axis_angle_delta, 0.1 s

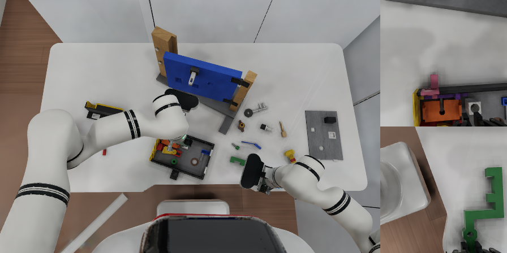R 175 -235 23, 0 0 -100, 95 -32 0, 12. L 303 42 65, 0 -5 -100, -34 -94 4, 11. Camera 147 19 872, 25 -1 -97, -2 -100 1

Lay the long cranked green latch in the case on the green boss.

right position: 0.5 0.6 2.6; rotation: 0.99 0.10 0.00 3.3; gripper: 0.0
left position: 0.6 2.0 2.3; rotation: -0.86 0.16 0.49 12.1; gripper: 1.0
